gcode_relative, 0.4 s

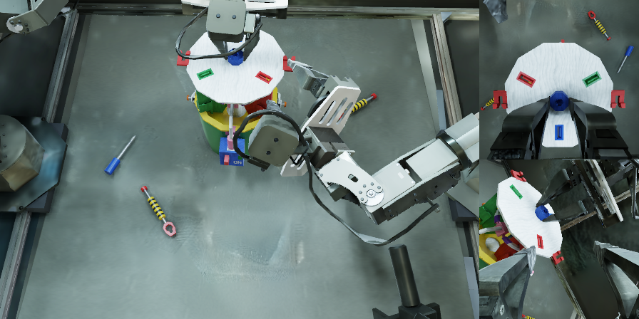R 5 -44 302, 86 46 -20, 41 -40 82, 63. L 99 26 255, -25 1 -97, 5 100 0, 24. Camera -374 3 836, 44 2 -90, 3 -100 -1

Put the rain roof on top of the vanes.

T1 G91 G1 X0.0 Y0.0 Z0.0 A0.0 B0.0 C0.0 S63.3
T2 G91 G1 X0.1 Y0.7 Z-4.6 A0.0 B0.0 C0.0 S0.2
